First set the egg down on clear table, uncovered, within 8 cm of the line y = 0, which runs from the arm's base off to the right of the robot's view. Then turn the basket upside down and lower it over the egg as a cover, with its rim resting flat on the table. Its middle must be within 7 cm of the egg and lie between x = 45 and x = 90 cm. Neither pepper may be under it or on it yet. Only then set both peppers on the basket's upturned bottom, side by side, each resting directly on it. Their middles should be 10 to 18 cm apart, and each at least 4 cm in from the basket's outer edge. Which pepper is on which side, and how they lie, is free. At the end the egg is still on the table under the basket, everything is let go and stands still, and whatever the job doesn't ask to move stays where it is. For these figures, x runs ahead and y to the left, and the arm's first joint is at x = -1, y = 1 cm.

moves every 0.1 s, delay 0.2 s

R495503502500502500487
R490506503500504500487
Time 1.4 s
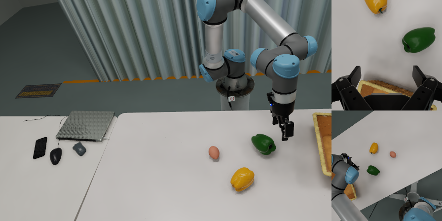C544 R574701401501599488504488401089

R476514508501512499489
R466519511501518499500
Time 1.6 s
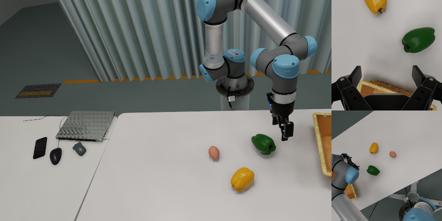C544 R573702401501599488503488401082

R451528516502530498500
R444532518502537498500
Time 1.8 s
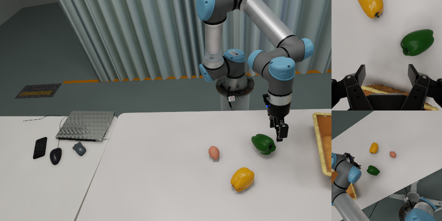C544 R569705403500599489496489401076

R438536520503545498500
R439536520503547498500
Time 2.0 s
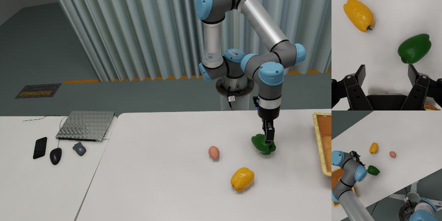C544 R560710406499600490477490403076

R438537520503548497500
R438538520503548497500
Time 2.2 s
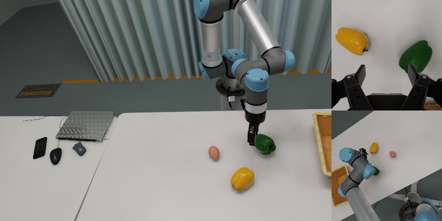C544 R549716409498600492451492413076

R439537520503546497500
R439537520504544498500
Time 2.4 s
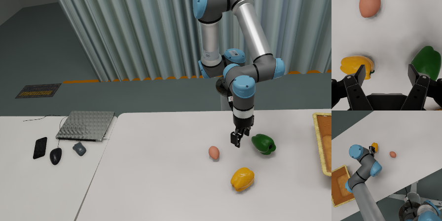C544 R538723413498600495427495432076

R446533518503534498500
R453529515502527499500
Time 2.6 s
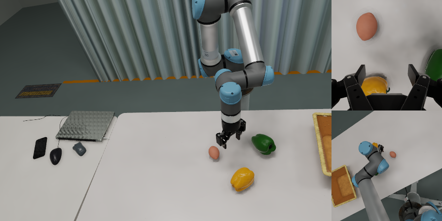C544 R527730417498600497411497455076

R469519510501515499500
R479513507500509499500
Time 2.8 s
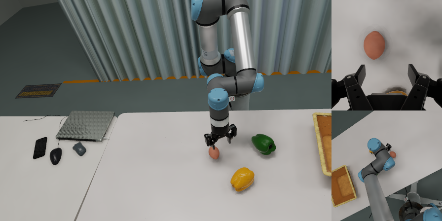C544 R517736420499600500403499475076

R491506503
R496503501
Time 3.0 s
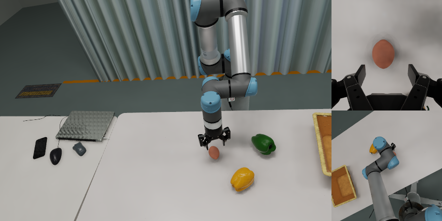C544 R512739422500600500401500485076

hold
hold
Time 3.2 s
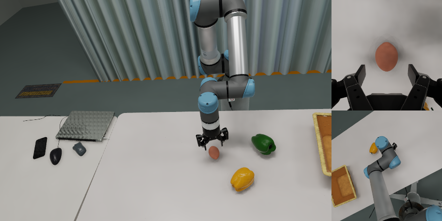C544 R510740422500600500401500486076

hold
R500507500
R500515500
R500529501
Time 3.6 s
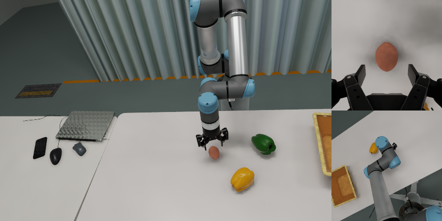C544 R510741422500600500401500486076

R500536501
R500532501
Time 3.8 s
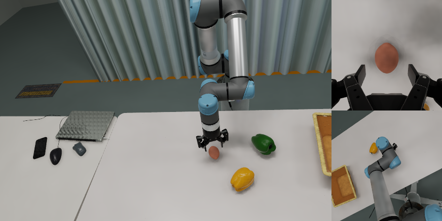C544 R510744422500600500401500486076

R500522501
R500510500501499500460
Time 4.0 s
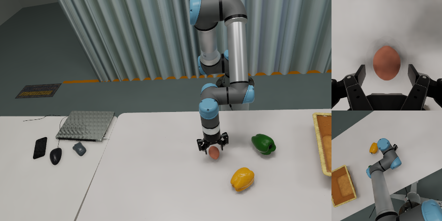C544 R510750422500600500401500486076

R500505501501499500460
R500501500500500500460
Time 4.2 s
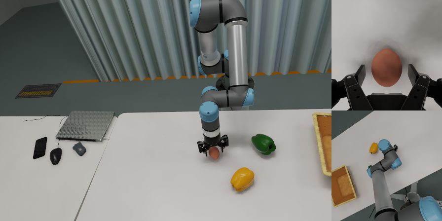C544 R510754422500600500401500486075

R500500500500500501460
R500500500500500501460
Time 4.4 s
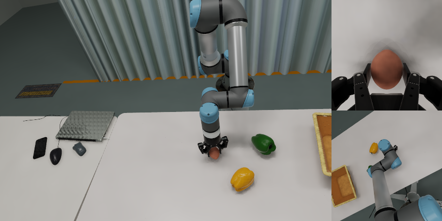C544 R510754422500600500401500485054

R500500501500500500460
R500500500500500500460
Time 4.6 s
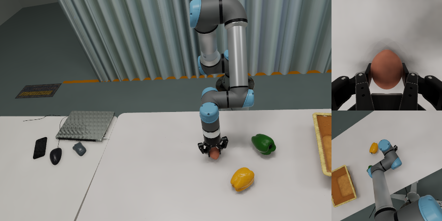C544 R510754422500600500401500485052

hold
hold
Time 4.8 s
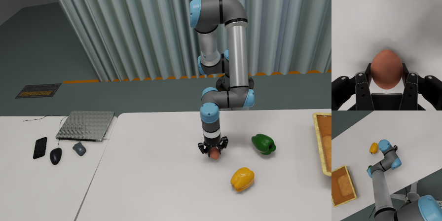C544 R510754422500600500401500485052

hold
hold
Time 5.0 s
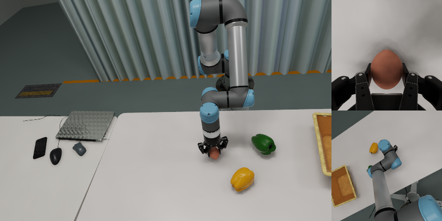C544 R510754422500600500401500485052

R498495503
R496490505
R485483515500503500490
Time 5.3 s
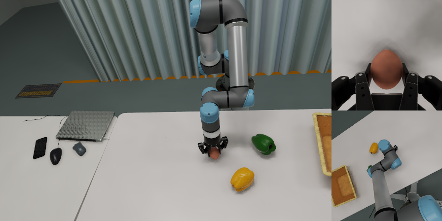C544 R510754422500600500401500485052

R475479523500507500490
R460484537499518500490
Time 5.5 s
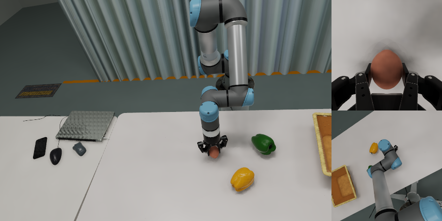C544 R509753424500600501401500485052

R453490544499528500490
R453498545499530500490
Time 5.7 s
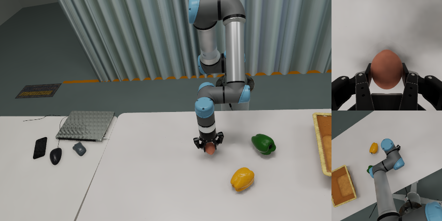C544 R504749428500600501400500491052

R460500538500525500490
R473502526500514500490
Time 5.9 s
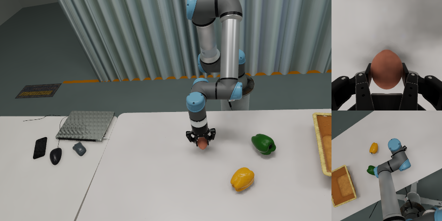C544 R496748437500600500400500509052

R481501517500507500490
R491499507
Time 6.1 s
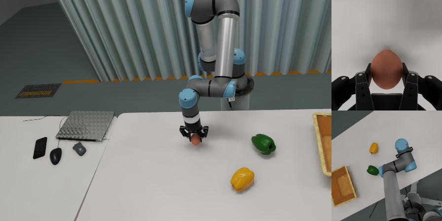C544 R489748443500600501403500523052

R496499503
hold
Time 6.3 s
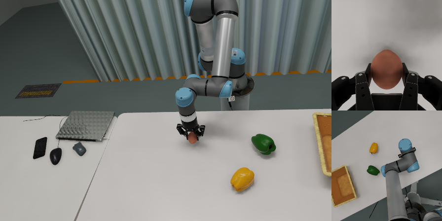C544 R486749446500600501403500526052

hold
hold
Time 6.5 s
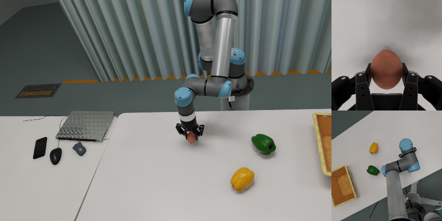C544 R486749446500600501403500526052

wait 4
R499506500
R499513500
R500517501
R500516501
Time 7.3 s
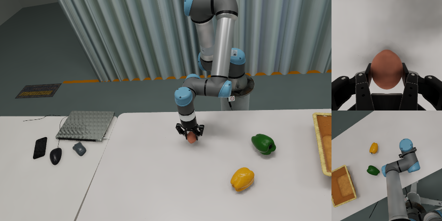C544 R486749446500600500403500526052

R500509501500500500522
R500504500500500500522
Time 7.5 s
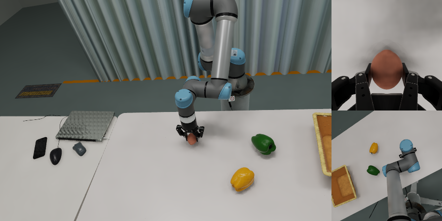C544 R486752446500600500403500526052

R500501500500500500522
R500500500500500500514
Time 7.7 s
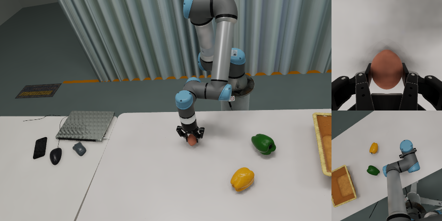C544 R486754446500600500403500526056

hold
hold
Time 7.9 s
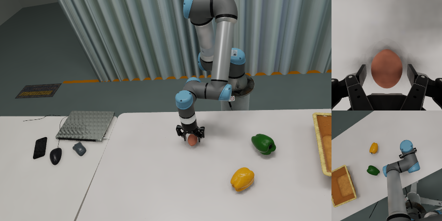C544 R486754446500600500403500526073

hold
R500493500
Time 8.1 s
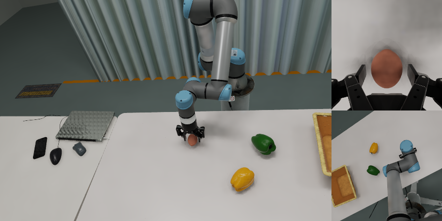C544 R486754446500600500403500526074

R501486500
R504467498500500499484
R507453497500500498484
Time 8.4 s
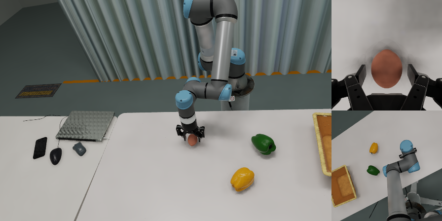C544 R486753446500600500403500526074

R519440494499500497486
R528438492498500496500
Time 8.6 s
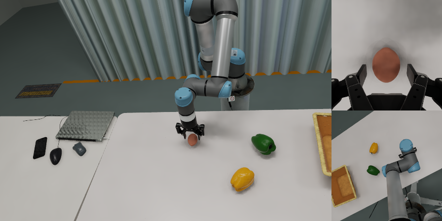C544 R487747446501600500404500526065

R549450487498500495500
R562463483498500494500
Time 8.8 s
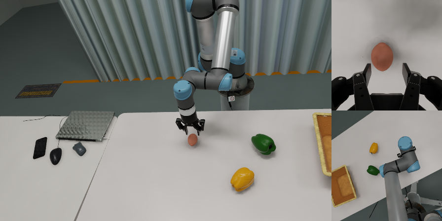C544 R490736445503600500404502526058

R576481480498500493500
R577489480498500492500
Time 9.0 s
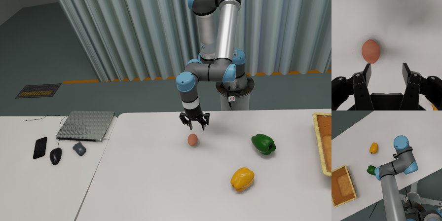C544 R498727443506600499404506526058

R579497480498500492500
R579499480498500492500
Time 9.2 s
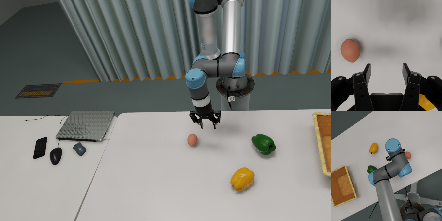C544 R512724439510599497404511526058

R579500480498500491500
R579500479498500491500
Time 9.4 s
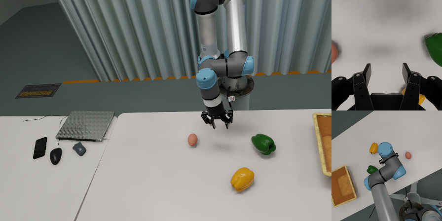C544 R526723436515599496405516526058

R579500479497500491500
R580501480498499492500
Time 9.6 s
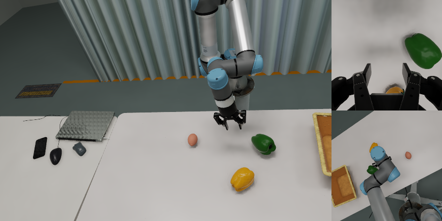C544 R540723432521598495406522526058

R579501481498499492500
R579501480498500492500
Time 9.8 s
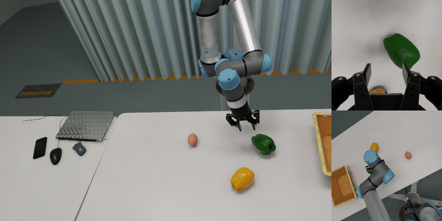C544 R555723428526596493407527526058

R579502479498500492500
R578503480498500492500
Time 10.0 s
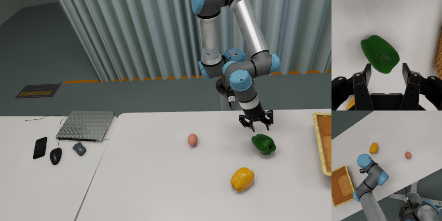C544 R569723425531595492409532525058

R579506479498499493500
R578508480498500493500
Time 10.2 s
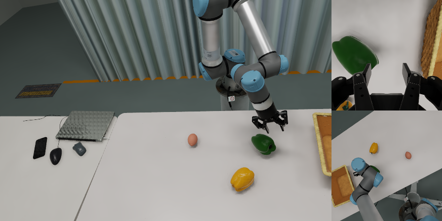C544 R583723421536593490410537525058

R570512482499500495500
R561514485499500496500
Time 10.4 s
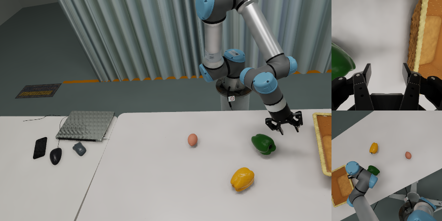C544 R597724417540591489412541524058

R542512489
R529510492
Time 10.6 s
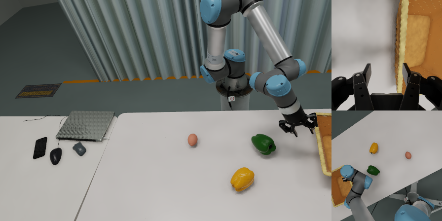C544 R609726414543590488414544524058

R512505497
R506503499
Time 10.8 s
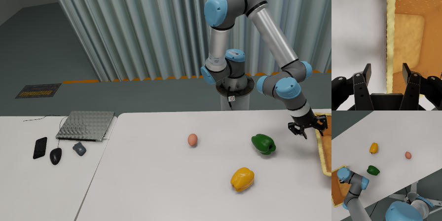C544 R617728412544589488414546523058

hold
hold
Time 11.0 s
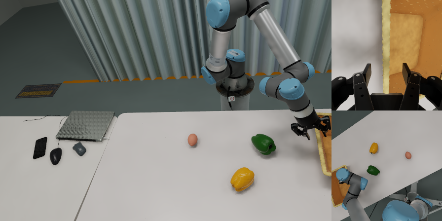C544 R619729411544589488414546523058

R502504499
R504508499
R510520497
R514528496
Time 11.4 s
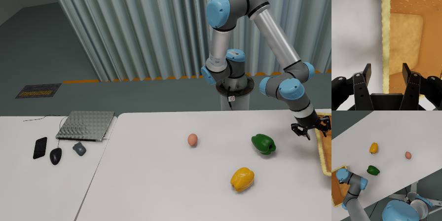C544 R619730411544589488414546523058

R515530496
R512526497
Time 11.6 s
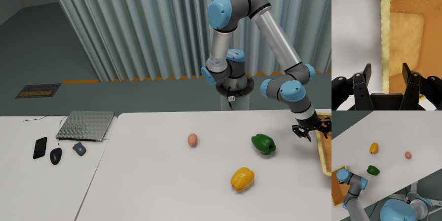C544 R621733411544589488414546523058

R508519498
R506514499
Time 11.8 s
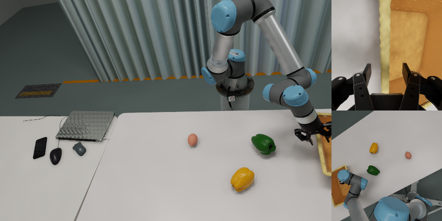C544 R624738410544589488414546523058

R503507500500500499460
R502504500500500499460
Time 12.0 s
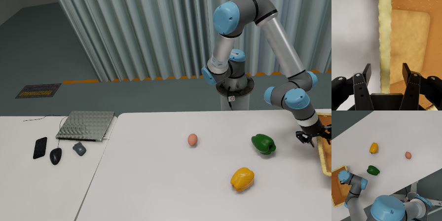C544 R625741409544589488414546523058

R500501501501500500460
R499501500501500500462
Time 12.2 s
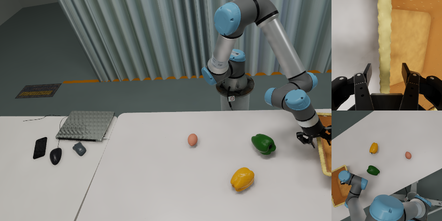C544 R626742409544589488414546523047

R499500500500500500478
R500499499500500500484
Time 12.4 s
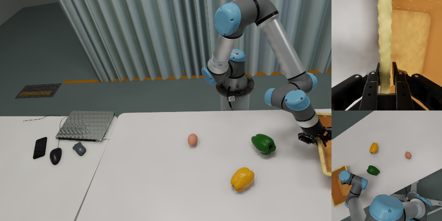C544 R626743410544589488414546523019

R500500500500500500484
R500500500500500500484
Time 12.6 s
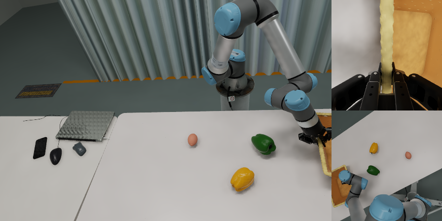C544 R626743409545589488414546523016

hold
hold
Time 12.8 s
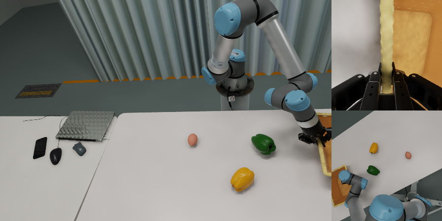C544 R626743409544589488414546523016

hold
hold
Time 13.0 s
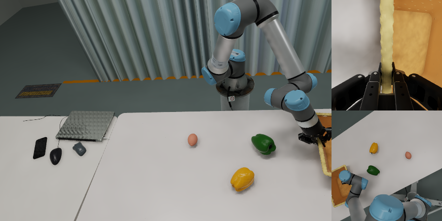C544 R626743410545589488414546523016

R500494500
R500489500
R498474500500501501490
R495464499501502502490
R482449500502505508490
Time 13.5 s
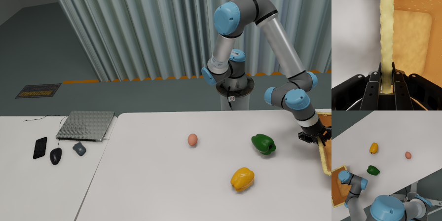C544 R625740410544589488414546523016

R471444500504509513490
R454440502506513519490
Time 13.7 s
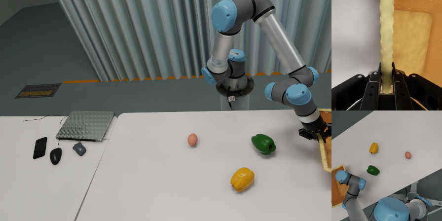C544 R624734410542590488414544525016

R447443503508515520490
R439447506510516521490
